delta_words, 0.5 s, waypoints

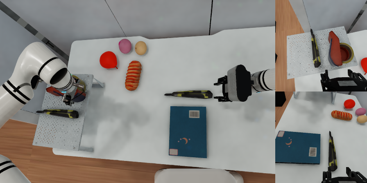R 90 808 243, -52 84 17, 8 -15 99, 45. L -413 665 230, -36 93 11, 29 0 96, 60. Camera 919, -24 92 30, 97 26 0

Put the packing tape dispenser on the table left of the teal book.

R right 12 up 13 near 4 tipaway 0 open 1 L right 0 tipaway 0 open 1
